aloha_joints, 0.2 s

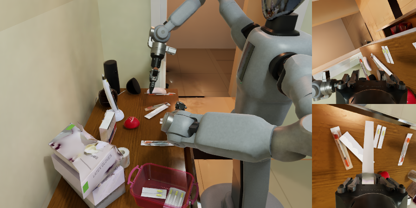R joints -106 -49 50 106 -25 36 2, 468 -164 111, 17 50 -85, -15 86 48, 28. L joints -29 -12 87 -113 60 -40 -29, 361 66 149, -1 -93 -37, 41 33 -85, 44. Camera 429 884 665, 1 -86 -51, -100 -1 0
[-0.512, -0.210, 1.515, -1.974, 1.052, -0.692, -0.499, 0.43, -1.853, -0.851, 0.870, 1.849, -0.440, 0.620, 0.033, 0.28]

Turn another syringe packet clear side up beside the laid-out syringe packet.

[-0.463, -0.254, 1.524, -1.924, 1.035, -0.615, -0.609, 0.44, -1.901, -0.683, 0.895, 1.869, -0.573, 0.573, 0.286, 0.00]
